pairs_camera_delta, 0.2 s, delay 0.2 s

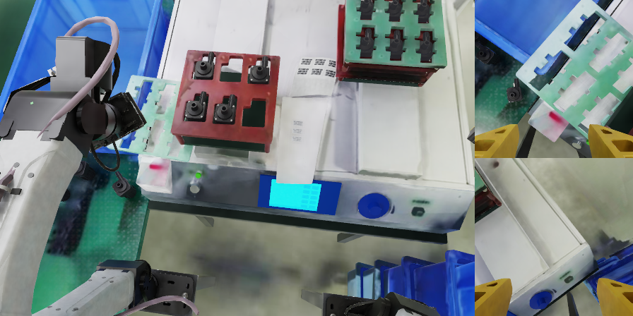R 389 -19 467, 43 -18 89, 74 63 -23, 61. L -222 -64 605, -16 -8 98, 86 -50 10, 49. Camera 880, -6 -33 -94

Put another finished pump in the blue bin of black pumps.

R: position x=-44 y=-39 z=+25 rotation rx=-0.1 ry=-0.2 rz=-6.8 grip=+1 | L: position x=-59 y=+35 z=-3 rotation rx=+0.7 ry=-6.4 rz=-13.5 grip=+1
